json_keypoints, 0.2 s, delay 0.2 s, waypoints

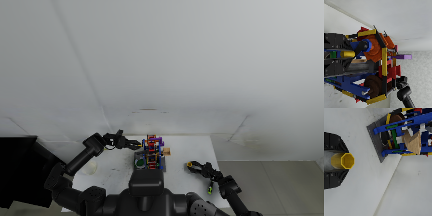R 319 -326 51, 49 71 -51, 82 -57 0, 36. L 407 87 241, 5 -86 -50, -100 -5 0, 16. Camera -91 -56 1232, 67 -3 -74, -2 -100 2
{"right": {"points": [260.3, -411.0, 112.1, 296.5, -310.3, 51.0, 342.0, -342.2, 50.8]}, "left": {"points": [401.2, 190.9, 301.6, 388.8, 86.3, 241.4, 424.5, 88.2, 241.4]}}

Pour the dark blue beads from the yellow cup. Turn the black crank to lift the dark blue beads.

{"right": {"points": [260.5, -410.6, 112.8, 311.3, -320.2, 51.6, 327.6, -331.7, 51.5]}, "left": {"points": [398.4, 190.4, 303.7, 388.5, 85.5, 244.2, 419.0, 87.2, 244.0]}}
